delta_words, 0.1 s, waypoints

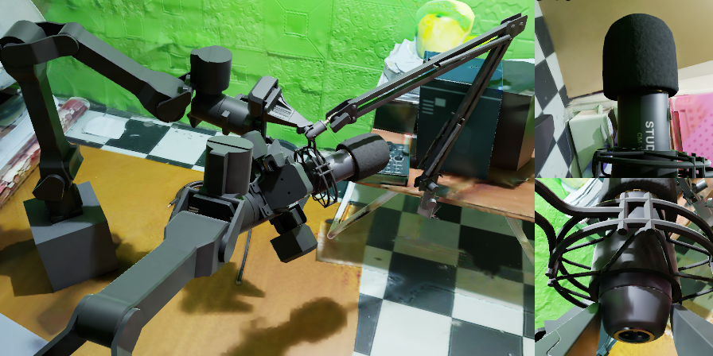R 45 545 630, 59 32 74, 46 62 -63, 35. L 55 541 733, 90 14 -42, 4 -97 -24, 86. Camera 927, 0 64 76, 100 0 0

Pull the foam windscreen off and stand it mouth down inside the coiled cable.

R right 0 ccw 1 close 4 L right 40 near 10 tipaway 0
